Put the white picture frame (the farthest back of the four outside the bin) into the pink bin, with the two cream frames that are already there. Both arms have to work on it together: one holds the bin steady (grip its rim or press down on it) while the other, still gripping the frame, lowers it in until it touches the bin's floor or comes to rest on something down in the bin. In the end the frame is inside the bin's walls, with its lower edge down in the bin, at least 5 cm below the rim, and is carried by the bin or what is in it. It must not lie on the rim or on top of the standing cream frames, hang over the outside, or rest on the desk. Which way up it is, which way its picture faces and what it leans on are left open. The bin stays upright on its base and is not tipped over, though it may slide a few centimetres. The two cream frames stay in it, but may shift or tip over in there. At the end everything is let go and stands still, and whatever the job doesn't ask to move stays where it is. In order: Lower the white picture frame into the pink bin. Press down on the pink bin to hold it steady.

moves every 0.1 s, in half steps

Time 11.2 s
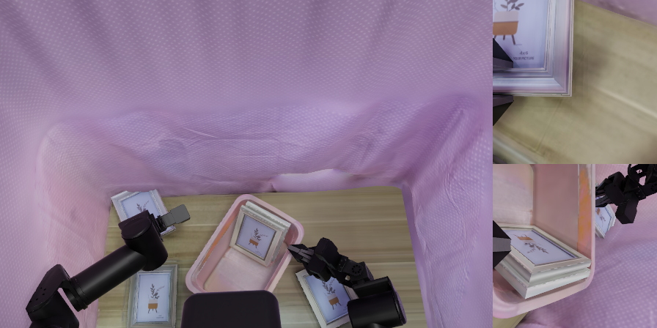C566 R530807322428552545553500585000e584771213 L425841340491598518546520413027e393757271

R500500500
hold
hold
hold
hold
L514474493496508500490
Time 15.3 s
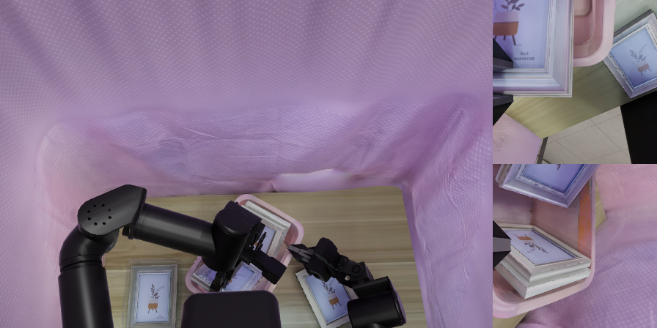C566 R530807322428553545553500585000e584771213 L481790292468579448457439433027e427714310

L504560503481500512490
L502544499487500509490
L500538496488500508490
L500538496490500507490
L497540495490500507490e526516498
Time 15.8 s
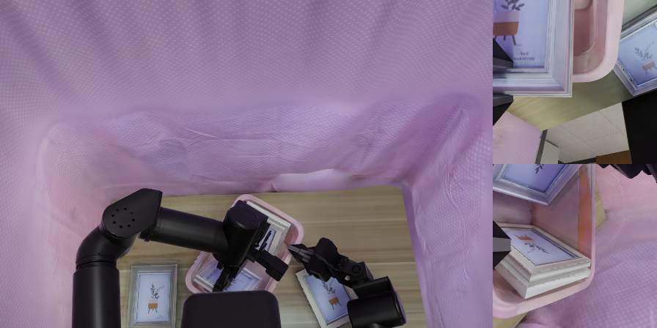C566 R530807322428553545553500585000e584771213 L481802292463571440462430440027e434721310

L497524495493500504490e520504499
L497518499496500505490
L499518498495500503490
L500518496495500503490
L497516495495500503490
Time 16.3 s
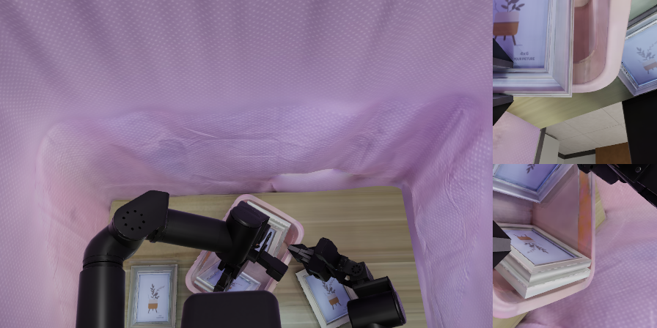C566 R530807322428553545553500585000e584771213 L481807292461568437464426443027e437723309

L498512496
L498512496497500504490
L500510496497502504490
L500510496495502503490
L498510496
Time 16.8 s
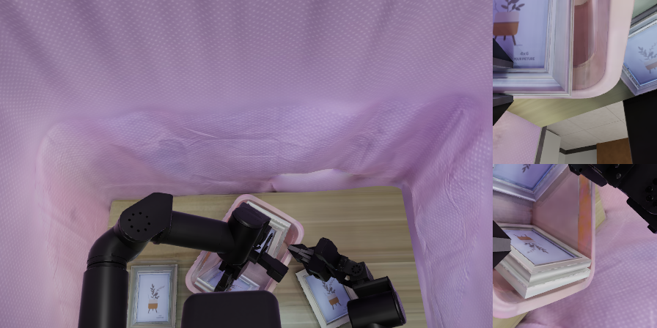C566 R530807322428553545553500585000e584771213 L481809291460566436465425445027e439725309

L499508498
hold
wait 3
L499502498
L499504498
L499506498
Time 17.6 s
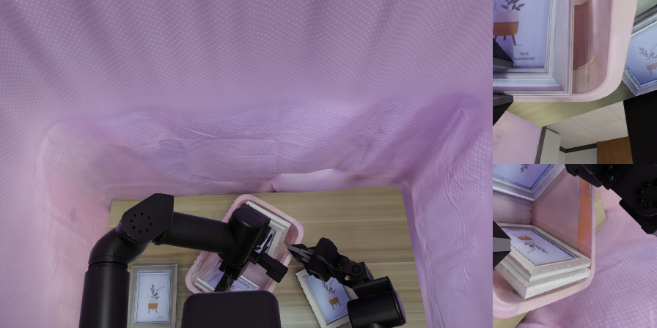C566 R530807322428553545553500585000e584771213 L481810291460565436465424445027e439726309

L500506500
L498508501
L498508501
L497508499
L497508499
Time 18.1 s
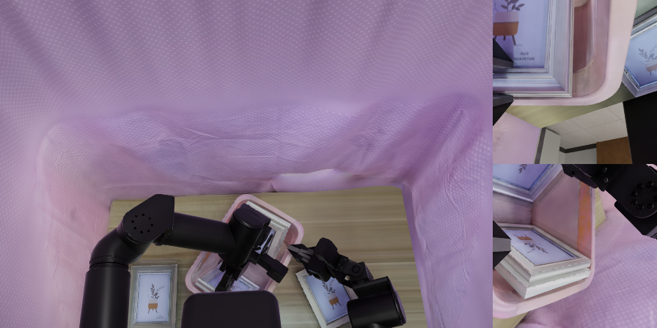C566 R530807322428553545553500585000e584771213 L481812291460565436465424445027e440727308

L500500500
L500500500
hold
hold
L500502500
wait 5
L501504502
L502504504
L502504504
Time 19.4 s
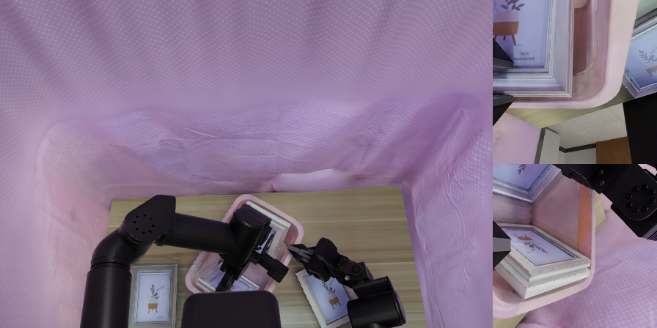C566 R530807322428553545553500585000e584771213 L481812291460565435465424445027e440727308

L502506504
L501508502
L501508502
L500500500
L500500500500500500490
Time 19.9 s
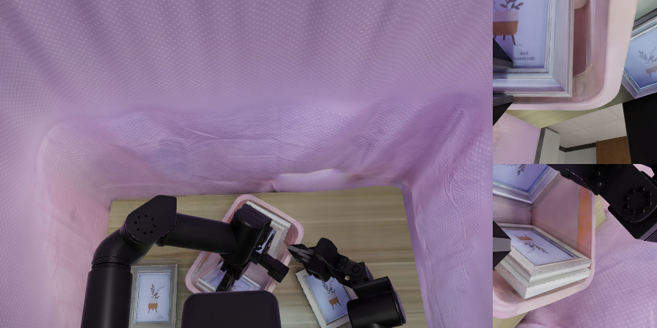C566 R530807322428553545553500585000e584771213 L482813291459565435465424445027e441728308

hold
hold
hold
hold
L500500500500500500519
L500500500500500500519
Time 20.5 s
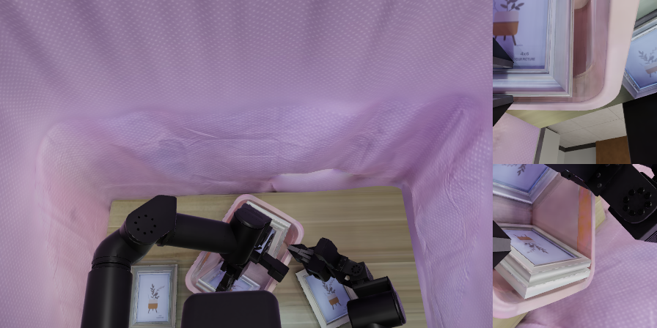C566 R530807322428553545553500585000e584771213 L482813291459564435466424445035e441728308

L500500500500500500517
L500500500500500500505
hold
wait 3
L508490512
L515480526
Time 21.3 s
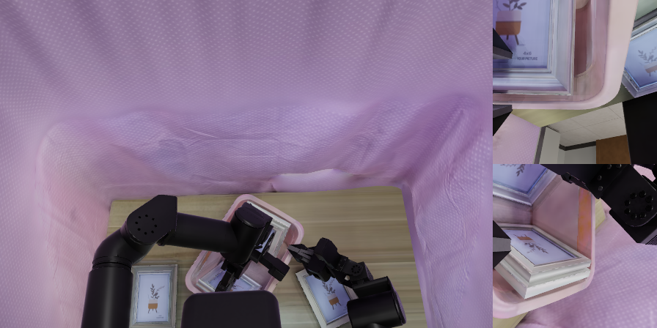C566 R530807322428553545553500585000e584771213 L482812292459564435466423446045e441728308

R500480500 L521460532
R502456499 L521446532
R506424499 L521424532
R514410497 L520410530
R511442499 L513442520
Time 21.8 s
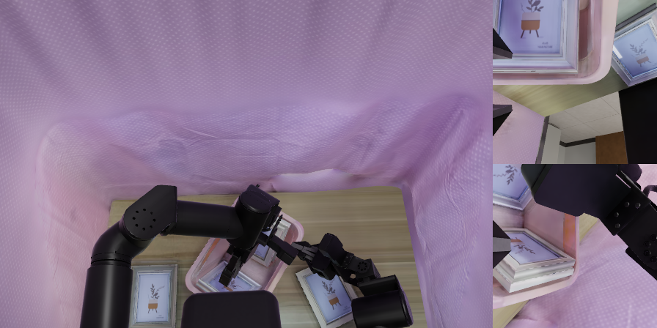C566 R531794321428553545553501585000e586770213 L487796299459564435466423446045e443718310

R505478502 L505480511
R500494500
R500494500
hold
hold
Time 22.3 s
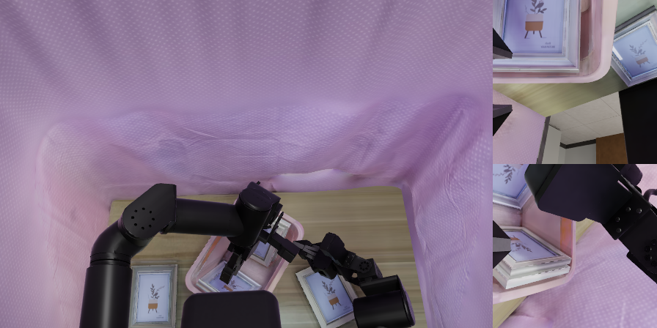C566 R531793321428553545553500585000e586770213 L487794300459564435466424445045e443717310

hold
hold
hold
hold
hold
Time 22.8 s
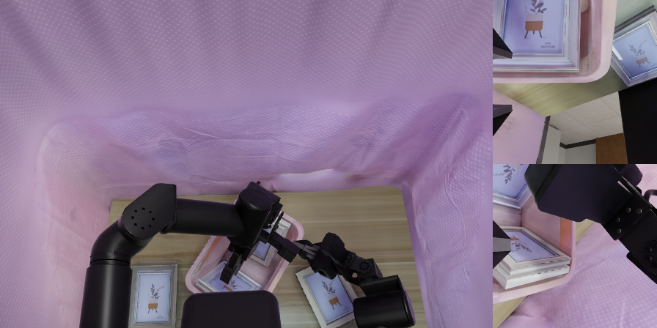C566 R531793321428553545553500585000e586770213 L487794300459564435466424445045e443717310

hold
hold
hold
hold
hold
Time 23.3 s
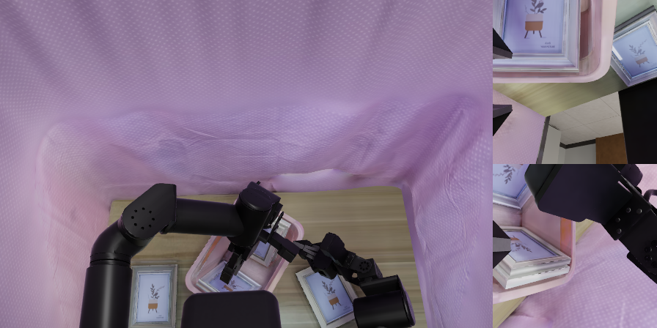C566 R531793321428553545553500585000e586770213 L487794300459564435466424445045e443717310

done
